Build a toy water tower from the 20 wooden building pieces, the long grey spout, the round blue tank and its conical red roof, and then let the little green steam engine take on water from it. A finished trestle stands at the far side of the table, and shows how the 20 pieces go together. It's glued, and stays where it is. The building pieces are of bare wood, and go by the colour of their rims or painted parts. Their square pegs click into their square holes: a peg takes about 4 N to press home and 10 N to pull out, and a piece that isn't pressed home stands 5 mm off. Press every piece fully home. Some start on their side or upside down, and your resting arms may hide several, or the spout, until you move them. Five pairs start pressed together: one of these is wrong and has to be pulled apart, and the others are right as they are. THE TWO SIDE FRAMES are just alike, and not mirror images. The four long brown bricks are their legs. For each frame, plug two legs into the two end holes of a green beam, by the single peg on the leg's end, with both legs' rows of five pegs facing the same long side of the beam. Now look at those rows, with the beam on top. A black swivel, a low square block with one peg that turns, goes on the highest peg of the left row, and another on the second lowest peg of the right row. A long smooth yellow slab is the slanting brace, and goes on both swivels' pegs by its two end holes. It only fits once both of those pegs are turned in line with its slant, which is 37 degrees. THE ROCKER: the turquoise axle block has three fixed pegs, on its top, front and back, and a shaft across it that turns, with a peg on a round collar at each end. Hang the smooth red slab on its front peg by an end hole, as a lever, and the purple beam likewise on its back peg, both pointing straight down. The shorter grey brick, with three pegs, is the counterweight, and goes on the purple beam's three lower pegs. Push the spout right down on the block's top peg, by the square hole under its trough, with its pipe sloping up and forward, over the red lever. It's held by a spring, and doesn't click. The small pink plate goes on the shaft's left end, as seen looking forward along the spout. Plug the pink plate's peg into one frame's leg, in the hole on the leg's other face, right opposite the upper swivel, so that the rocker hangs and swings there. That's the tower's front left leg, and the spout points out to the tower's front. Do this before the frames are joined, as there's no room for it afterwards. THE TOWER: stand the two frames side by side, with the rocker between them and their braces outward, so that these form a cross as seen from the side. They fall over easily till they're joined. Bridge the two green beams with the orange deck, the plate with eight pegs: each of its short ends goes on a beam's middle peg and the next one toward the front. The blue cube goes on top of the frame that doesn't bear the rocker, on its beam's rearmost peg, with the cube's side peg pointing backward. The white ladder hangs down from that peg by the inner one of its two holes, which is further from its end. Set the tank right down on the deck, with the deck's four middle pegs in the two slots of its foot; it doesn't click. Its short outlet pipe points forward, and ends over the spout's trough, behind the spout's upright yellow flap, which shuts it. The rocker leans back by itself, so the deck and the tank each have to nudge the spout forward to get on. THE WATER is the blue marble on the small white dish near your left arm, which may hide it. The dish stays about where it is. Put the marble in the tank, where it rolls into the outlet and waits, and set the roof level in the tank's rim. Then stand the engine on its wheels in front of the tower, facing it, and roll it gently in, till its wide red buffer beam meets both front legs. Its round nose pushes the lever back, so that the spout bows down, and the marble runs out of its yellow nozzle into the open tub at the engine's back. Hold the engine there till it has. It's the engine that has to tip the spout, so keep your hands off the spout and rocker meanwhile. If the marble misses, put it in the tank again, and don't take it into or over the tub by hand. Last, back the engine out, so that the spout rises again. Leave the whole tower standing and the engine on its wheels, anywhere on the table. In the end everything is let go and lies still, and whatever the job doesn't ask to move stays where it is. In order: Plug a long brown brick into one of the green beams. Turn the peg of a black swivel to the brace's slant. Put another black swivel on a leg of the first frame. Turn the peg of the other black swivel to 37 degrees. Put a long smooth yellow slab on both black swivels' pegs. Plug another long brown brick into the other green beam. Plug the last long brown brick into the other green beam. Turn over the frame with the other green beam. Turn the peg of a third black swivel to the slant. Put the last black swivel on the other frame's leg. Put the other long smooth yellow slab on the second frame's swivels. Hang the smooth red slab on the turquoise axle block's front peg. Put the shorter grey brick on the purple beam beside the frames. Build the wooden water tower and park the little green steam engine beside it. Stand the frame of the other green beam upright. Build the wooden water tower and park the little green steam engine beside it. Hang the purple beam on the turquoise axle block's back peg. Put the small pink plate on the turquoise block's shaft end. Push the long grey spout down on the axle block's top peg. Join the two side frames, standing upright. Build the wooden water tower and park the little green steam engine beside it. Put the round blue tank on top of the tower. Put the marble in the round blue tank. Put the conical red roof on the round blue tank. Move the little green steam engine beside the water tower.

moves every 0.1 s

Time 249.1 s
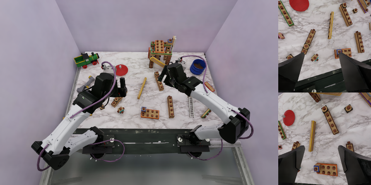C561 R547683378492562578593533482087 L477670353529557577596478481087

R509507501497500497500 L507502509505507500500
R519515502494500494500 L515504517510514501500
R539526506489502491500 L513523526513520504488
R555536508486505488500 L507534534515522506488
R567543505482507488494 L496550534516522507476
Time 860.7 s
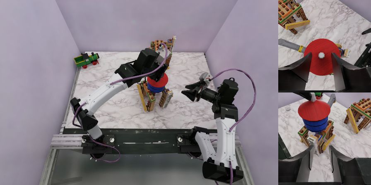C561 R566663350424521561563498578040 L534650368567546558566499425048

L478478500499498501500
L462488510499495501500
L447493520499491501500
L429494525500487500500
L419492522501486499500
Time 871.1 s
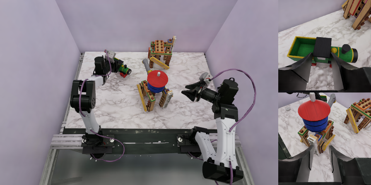C561 R566663350424521561563498578040 L469702425551524583586497448045

L591483492513540499490
L589487496513539498490
L580492493512535498490
L571494491512531498490
L555497489512524498490
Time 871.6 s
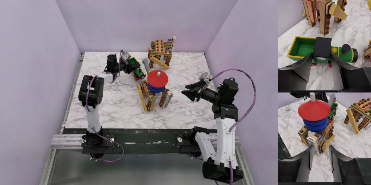C561 R566663350424521561563498578040 L499704422580519557559498419045

L542498489512518498490
L527505488509512498490
L518511487507508499490
L511512489505506499490
L507516490502505500490
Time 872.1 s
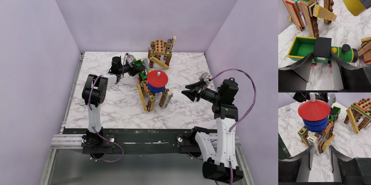C561 R566663350424521561563498578040 L506707419585517550551499414045

L505517492501504501490
L504516492501504501490
L504513492501504500490
L505512493501504500490
L505511494501504500490
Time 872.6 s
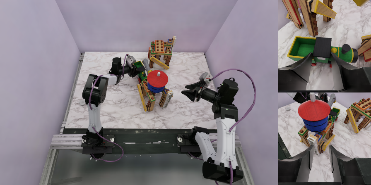C561 R566663350424521561563498578040 L506709418585518549550499414045

L505509494502504500490
L505508494502504500490
L505508494502504500490
L505507494502503500490
L504505495502503500490
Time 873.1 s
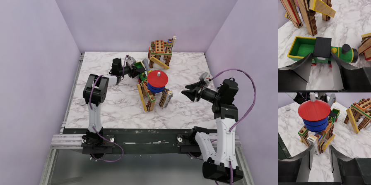C561 R566663350424521561563498578040 L507710417586518548549500413045

L503502496
L502502497
L501502499
hold
hold
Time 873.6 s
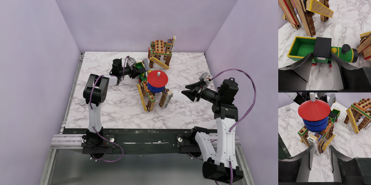C561 R566663350424521561563498578040 L508711417587517547547501412045

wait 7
L501501498
L502500495
L504500491
L505500487
L505500484
L505501481
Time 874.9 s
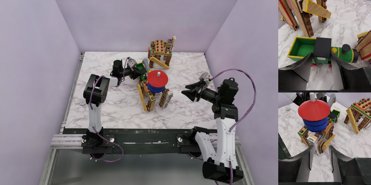C561 R566663350424521561563498578040 L509711414588516546546501411045

L505501481498498502490
L504501482498497502490
L503501484498497502490
L503501485498497502490
L502501486498497502490
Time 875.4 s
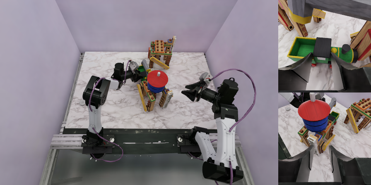C561 R566663350424521561563498578040 L512711408588515545545501411045

L501502487498497502490
L501502487498497502490
L501502487498497502490
L501502488497497502490
L501502488497497502490
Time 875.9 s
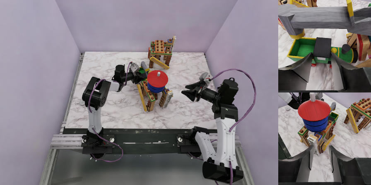C561 R566663350424521561563498578040 L513710405588515545545502411045

L500502490497497502490
L499502491497497502490
L499502491497497502490
L499503492497498502490
L498503493497498502490
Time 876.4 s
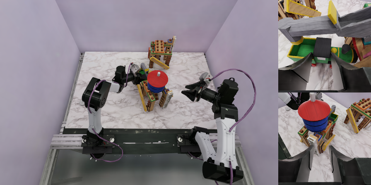C561 R566663350424521561563498578040 L514710403588516545546502411045

L498503494497498502490
L498502494497498502490
L498503494497498502490
L497502494497498502490
L497503495497498502490
